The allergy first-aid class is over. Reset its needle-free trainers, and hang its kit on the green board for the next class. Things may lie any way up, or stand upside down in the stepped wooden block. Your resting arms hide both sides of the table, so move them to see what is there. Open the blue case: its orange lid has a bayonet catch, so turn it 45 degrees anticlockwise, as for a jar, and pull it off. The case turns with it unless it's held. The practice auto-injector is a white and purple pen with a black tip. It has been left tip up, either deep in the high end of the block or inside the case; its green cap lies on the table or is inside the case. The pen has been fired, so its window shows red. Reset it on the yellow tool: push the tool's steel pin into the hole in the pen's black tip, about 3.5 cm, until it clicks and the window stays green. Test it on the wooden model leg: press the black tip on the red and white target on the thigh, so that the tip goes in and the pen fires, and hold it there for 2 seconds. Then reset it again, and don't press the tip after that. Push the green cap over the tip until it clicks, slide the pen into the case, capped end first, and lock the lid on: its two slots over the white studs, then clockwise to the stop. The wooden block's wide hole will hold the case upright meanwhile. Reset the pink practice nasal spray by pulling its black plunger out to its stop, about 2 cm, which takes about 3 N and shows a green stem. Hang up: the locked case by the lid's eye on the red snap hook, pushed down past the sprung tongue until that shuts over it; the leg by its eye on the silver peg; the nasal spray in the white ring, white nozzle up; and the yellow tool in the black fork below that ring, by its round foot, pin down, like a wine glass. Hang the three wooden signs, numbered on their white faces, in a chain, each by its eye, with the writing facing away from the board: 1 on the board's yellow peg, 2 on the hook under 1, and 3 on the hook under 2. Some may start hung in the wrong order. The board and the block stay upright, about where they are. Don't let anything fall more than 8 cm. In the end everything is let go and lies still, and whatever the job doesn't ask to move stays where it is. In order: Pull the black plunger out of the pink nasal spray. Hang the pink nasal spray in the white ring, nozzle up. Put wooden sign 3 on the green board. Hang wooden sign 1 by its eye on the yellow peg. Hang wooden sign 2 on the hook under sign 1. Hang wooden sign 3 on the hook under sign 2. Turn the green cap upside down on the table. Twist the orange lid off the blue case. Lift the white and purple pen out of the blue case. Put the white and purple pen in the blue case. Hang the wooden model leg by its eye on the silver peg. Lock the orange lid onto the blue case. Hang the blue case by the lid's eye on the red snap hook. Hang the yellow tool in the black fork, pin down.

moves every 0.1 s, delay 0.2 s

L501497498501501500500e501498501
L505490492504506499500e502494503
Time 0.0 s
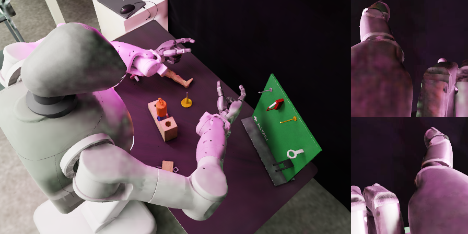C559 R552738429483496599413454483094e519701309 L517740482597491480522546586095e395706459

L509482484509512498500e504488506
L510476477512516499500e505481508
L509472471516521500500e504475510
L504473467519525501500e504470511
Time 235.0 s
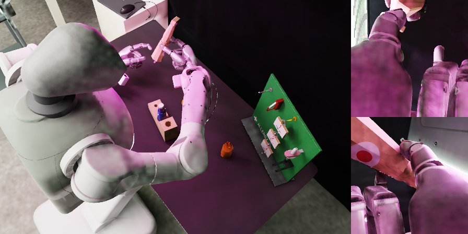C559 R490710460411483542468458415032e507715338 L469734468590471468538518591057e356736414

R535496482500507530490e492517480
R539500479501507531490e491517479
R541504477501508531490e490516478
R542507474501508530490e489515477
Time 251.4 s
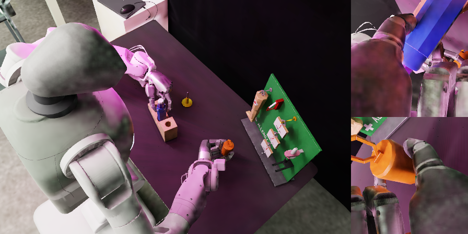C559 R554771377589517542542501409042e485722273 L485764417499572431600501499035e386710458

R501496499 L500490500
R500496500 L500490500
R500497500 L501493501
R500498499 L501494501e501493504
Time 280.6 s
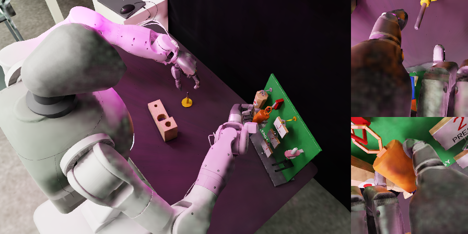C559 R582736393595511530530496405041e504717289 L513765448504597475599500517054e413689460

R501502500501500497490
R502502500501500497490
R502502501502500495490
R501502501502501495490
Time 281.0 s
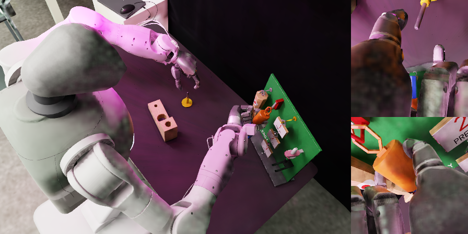C559 R583737393595505530530496405041e503718290 L513765448504597475599500517054e413689460

R502502501502501495490
R502502502502500495490
R502502501502500495490
R502502501502500495490
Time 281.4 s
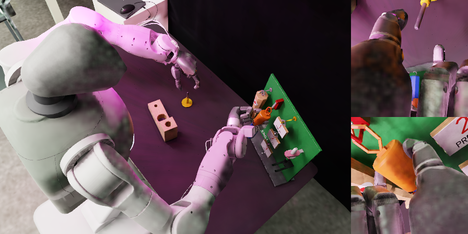C559 R584738393596497529529496404041e503719290 L513765448504597475599500517054e413689460

R502503501502500495490
R502502501502500495490
R501501501501500497490
hold
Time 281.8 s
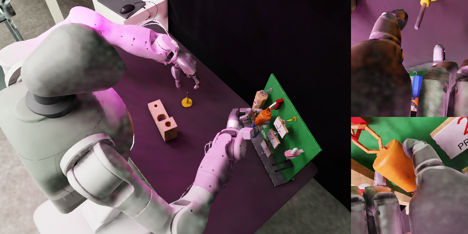C559 R585739394595488529529497404041e502720292 L513765448504597475599500517054e413689460

hold
hold
R499499500501500500519 L500506499500500500493
R499499500501500500519 L499512497500500500493
R500500500500500500515 L499514496
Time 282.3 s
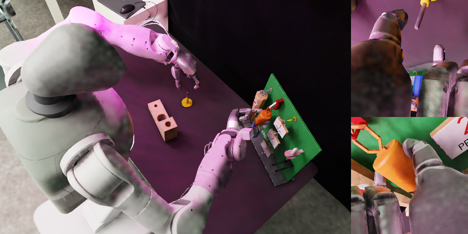C559 R585739394595487529529497404041e502721292 L513766448504597475599500517052e413689459

L500511497
L500511497500500500492
L500513498500500500492
L500514497
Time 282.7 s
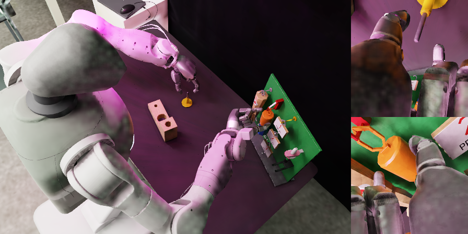C559 R585739394595487529529497404055e502721292 L513770447504597475599500516046e414692458

L500511497
R497501499 L500511497500500500492
R494501498 L500513497500500500492
R493501497 L499514496
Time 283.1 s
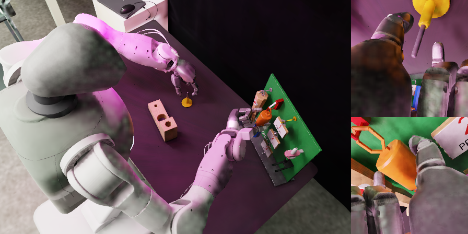C559 R585739394595487529529497404055e502721292 L513776446504597475599500517038e416695457

R494501497 L500511496
R492501497 L500507498
R488501496 L500505499
R487502495 L500504499
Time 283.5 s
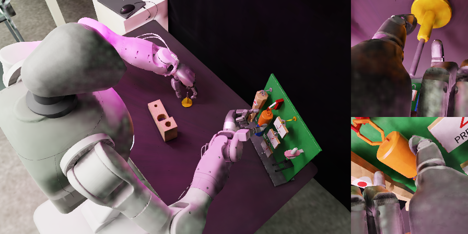C559 R582739393595487529529497404055e501721289 L513781444504597475599500517033e417697455

R492502496 L500503499
R492501497
R489501496 L500501499
R488502496 L500502499
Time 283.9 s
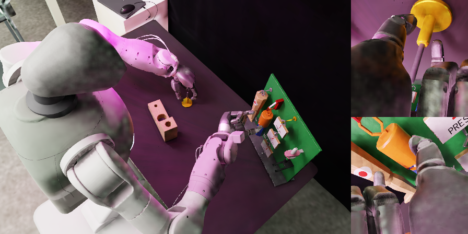C559 R577740392595487529529497404055e499720286 L513782444504597475599500517033e417698454

R488502496
R490502496
R496501498 L500501501500500500468
L500501501500500500468
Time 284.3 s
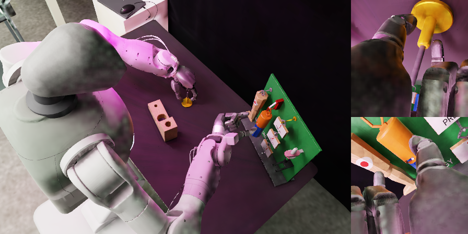C559 R571741390595487529529497404055e498720283 L513783444504597474599500516033e418698454

L500500499500500500492
L500500500500500500492
L500500501500499500492
L500498500
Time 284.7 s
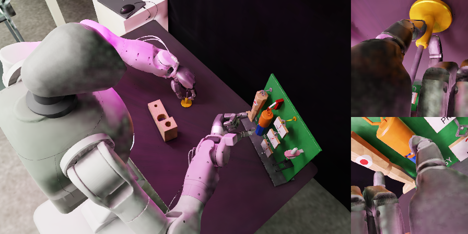C559 R571741390595487529529497404055e497720283 L513783444504597474599500516010e418698454

L500496500
L501492501
L501491501
L501491500
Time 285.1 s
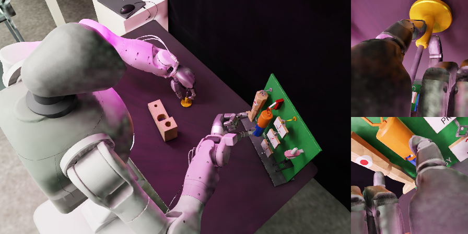C559 R571741390595487529529497404055e497720283 L513781444504597475599501517010e417698455

L500492500
L500493501
L500494500
L500494500
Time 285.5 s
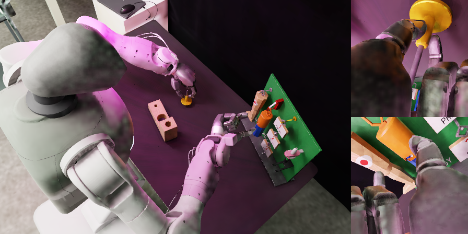C559 R571741390595487529529497404055e497720283 L513778444504597475599501517010e416696456

L501494501
L501495500
L500496500
L500496500
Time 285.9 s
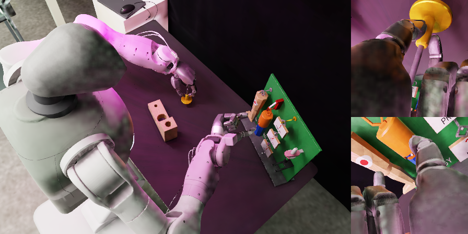C559 R571741390595487529529497404055e497720283 L513776444504597475599501517010e415695457

L501496500
L501496500
L500496500
L500496500
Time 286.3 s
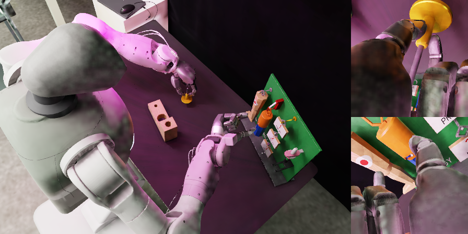C559 R571741390595487529529497404055e497720283 L513775444504597475599501517010e415694457

L500496500
L500496500
L501496501
L501496501
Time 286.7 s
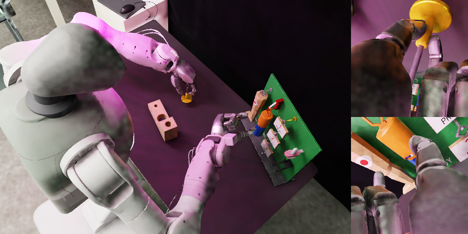C559 R571741390595487529529497404055e497720283 L513773444504597475599501517010e414693458

L500496500
L500497500
hold
hold
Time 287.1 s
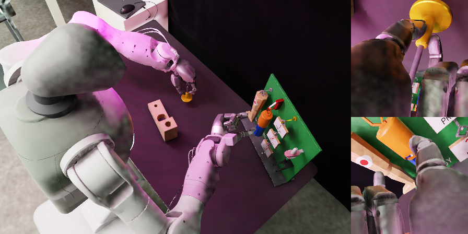C559 R571741390595487529529497404055e497721283 L513772444504597475599501517010e414692458

hold
R483505510505498505500e494507502
R440515532519493517500e477523506
R398515547535490531500e455539510
R384501541544494540500e437543512
R400485523544502542500e428535511
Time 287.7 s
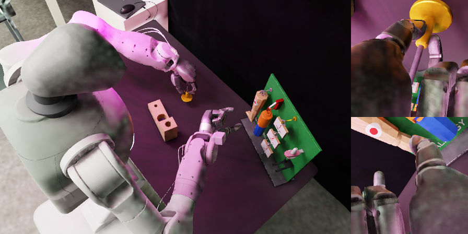C559 R552745399594498534534524409055e489727285 L513772444504597474599500517010e414692458

R432479506536506536500e434523509
R465485498522506523500e456511505
R489495498508503509500e483503503
hold
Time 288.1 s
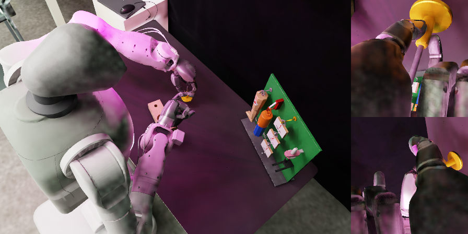C559 R514739407587529540498582443055e463740288 L513772444504597474599500517010e414692458

hold
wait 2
L501500497499500500492e500501499
L504499491495497500492e500505498
L508498482489493500492e500510496
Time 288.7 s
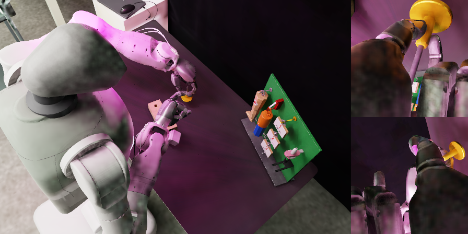C559 R514738407587530540497583444055e460740289 L513772444504597474598500517010e414693458

L511497475484490500492e501514494
L513495470480488501492e500517493
L514493466476486503492e500521491
L513491464472485504492e498524489
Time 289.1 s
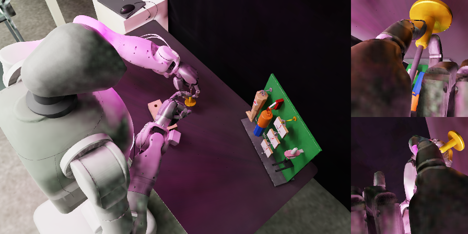C559 R514738407587530540497583444055e460740289 L517770435509590456596505529010e414697456

L512489465469484505493e497526487
L511487467467483507493e496527485
L510486470464484509493e495528483
L507485475462486509493e494528481
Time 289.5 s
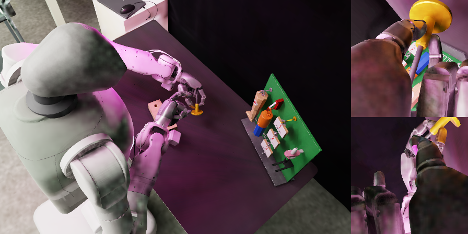C559 R514738407587530540497583444055e460740289 L524765420518563425585528544009e413708451

L505483481461487509493e492527481
L503483487461488509493e490526480
L500484493462490508493e489524479
L498485499463491506493e488522479
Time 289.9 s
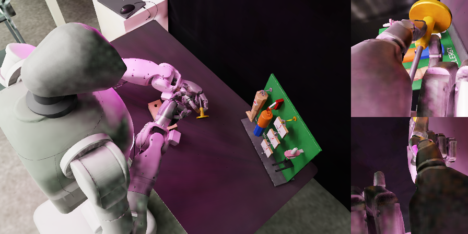C559 R514738407587530540497583444055e460740289 L527757411532514406569564534009e410719443

L496486505465492505493e488520480
L494488510468493504493e488518481
L492491513472494502493e489515483
L492493513476495501493e490512485
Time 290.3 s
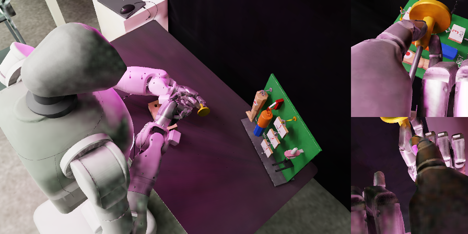C559 R514738407587530540497583444055e460740289 L526749412545467417560580501009e405729434

L493495512481495500494e492510487
L494497509486497499494e494507490
L496499505492499500494e497504495
L499500502e498501498
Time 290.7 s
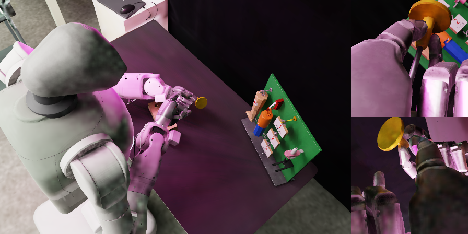C559 R514738407587530540497583444055e460740289 L523746418551442437561577479009e401733428

hold
hold
hold
hold
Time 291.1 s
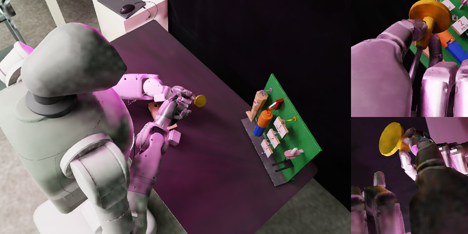C559 R514738407587530540497583444055e461741289 L522746419551439440561576476009e401734427

R505501502500500500509
R509502504500500500509
R510502504
R506501502e488504507
R505501502e484504508
R506502503
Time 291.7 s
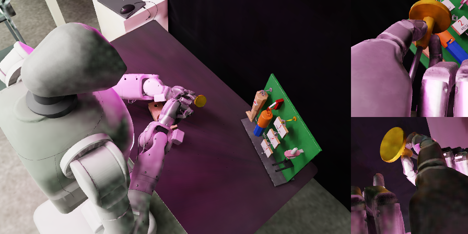C559 R518739408587530540497583444063e461741291 L522746419552439440561576476009e401734427

R507502503
R506502502
R503501502e493502505
R503501502e491503507
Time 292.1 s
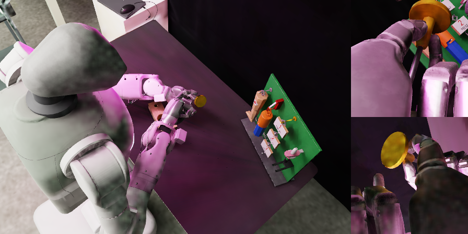C559 R520740409587530540497583444063e458742293 L522746419552439440561576476009e401734427

R504501502
R504501502
R504501502
R503501502
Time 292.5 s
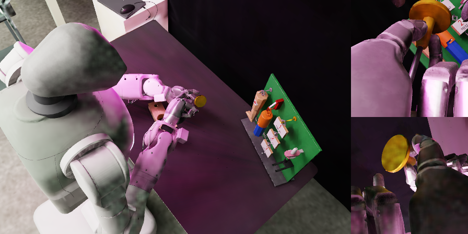C559 R522740410587530540497583444063e456743295 L522746419552439440561576476009e401734427

R503501502e493502506
R502501501e491502506
R502502501
R503501501
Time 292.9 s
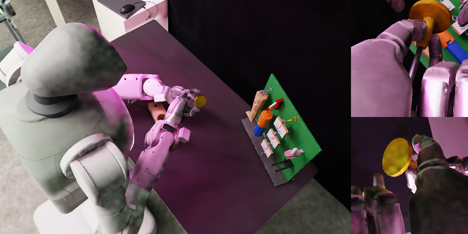C559 R523741411587530540497583444063e456743297 L522746419552439440561576476009e401734427

R503500501
R503501502
R503502502
R502501501e494501506
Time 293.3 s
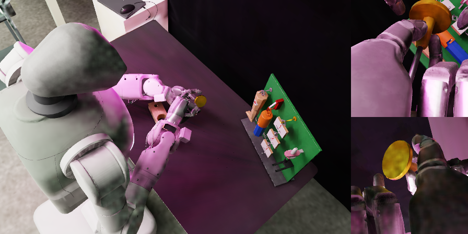C559 R524741411587530540497583444063e455744298 L522746419552439440561576476009e401734427

R502501501e493502506
R503501502
R502500501
hold
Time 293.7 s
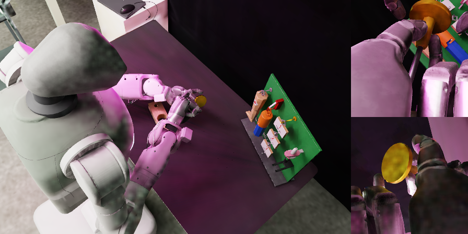C559 R526742412587530540497583444063e454744300 L522746419552439440561576476009e401734427

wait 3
R500501502500500501495
R500502503500500501495
R500501502499500500460
R500500500500500500460
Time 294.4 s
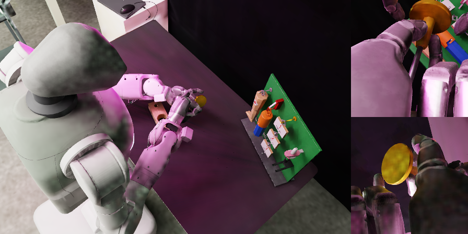C559 R526742412586531540496583444062e454744300 L522746419552439440561576476009e401734427

R500500500500500500460
R500500500500500499460
R500500500500500499460
hold
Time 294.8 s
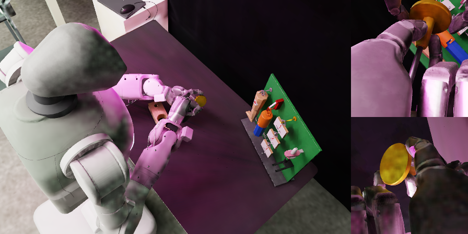C559 R526742413586531540496583444048e454744301 L522746419552439440561576476008e401734427

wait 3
L500500500500500500540
L500500500500500500540
L500500500500500500523
hold
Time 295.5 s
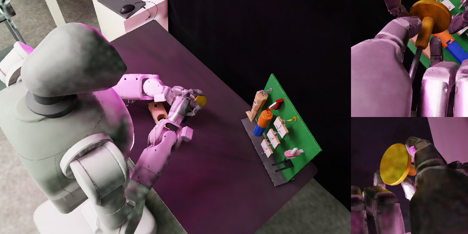C559 R526742413587530540497583444048e454744301 L522746419552439440561576476031e401734427

hold
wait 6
R502497496 L499502502
R504494492 L498503503
R502497494 L499501502
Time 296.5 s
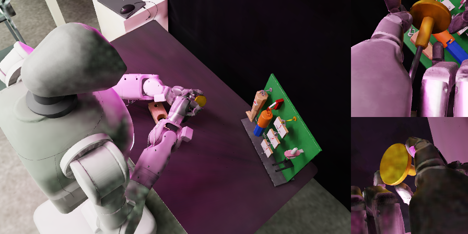C559 R526742412587530540497583444048e454744300 L522746419552439440561576476042e401734427

R502498495 L499500503
R503496494 L499501504
R503496493e492500500 L498502503e499496508
R503496493e491500501 L498501503e499496508
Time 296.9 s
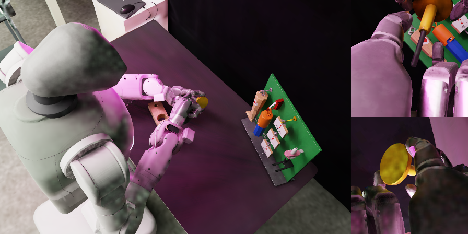C559 R527740410587530540497583444048e454744298 L521747420552439440561576476042e401734428

R502497495 L499501504
R502497496 L499501502
R501498496 L499501502
R501498496
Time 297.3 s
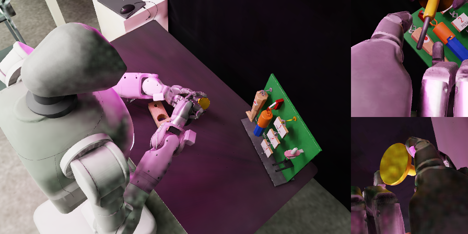C559 R529738407587530540497583444048e452744298 L521748421552439440561576476042e401733430

R502498496 L500500502
R502498497e493501503 L499500502
R501499497e491501504 L499500501
R501499497 L499501501
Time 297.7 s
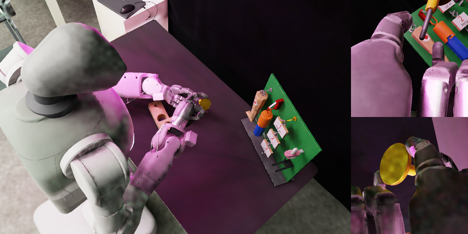C559 R529737405587530540497583444048e452743297 L521748422552439440561576476042e401733430

R501498498 Le500497506
R501498498 L500500501e500496507
R501499497 L500500503
R501499497 L499500502
